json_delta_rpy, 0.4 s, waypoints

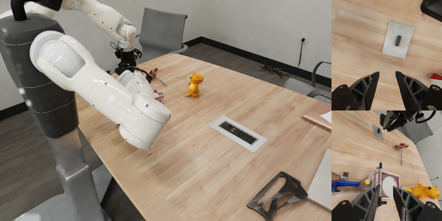R 368 -73 146, 61 52 -59, 75 -15 64, 22. L 483 201 86, 1 -1 -100, 97 26 1, 29. Camera -241 -856 752, 56 59 -58, 72 -69 0

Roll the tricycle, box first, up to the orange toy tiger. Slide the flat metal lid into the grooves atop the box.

{"right": {"position": {"x": 1.4, "y": 4.4, "z": -5.3}, "rotation": {"roll": -0.3, "pitch": -0.1, "yaw": 0.6}, "grip": 0.30}, "left": {"position": {"x": 10.3, "y": 60.2, "z": -32.2}, "rotation": {"roll": 0.6, "pitch": 0.3, "yaw": -13.4}, "grip": 0.35}}
